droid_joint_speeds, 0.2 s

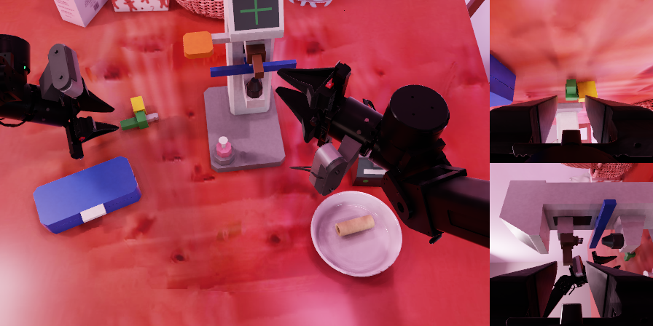R joints 21 98 45 52 -30 -91, 401 -48 211, 61 80 -2, -2 -1 -100, 36. L joints 6 121 82 -34 42 73, 451 240 46, 29 -65 -70, 94 32 9, 36. Camera 0 0 711, 48 1 -88, 2 -100 0

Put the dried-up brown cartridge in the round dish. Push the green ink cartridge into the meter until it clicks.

[0.00, 0.01, 0.01, 0.00, 0.00, 0.00, 0.59, 0.00, 0.01, 0.01, 0.00, 0.00, 0.00, 0.59]
